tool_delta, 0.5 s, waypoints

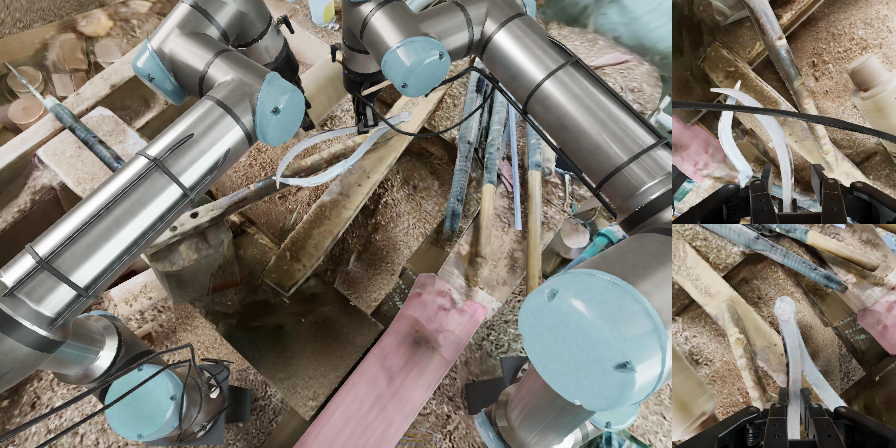R 40 656 519, 0 100 0, 18 0 -98, 16. L -67 606 504, 30 95 6, -18 0 98, 44. Camera 968, -2 91 42, 100 2 0

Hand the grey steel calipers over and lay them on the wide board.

R500500500500500500484 L492498566501491500501
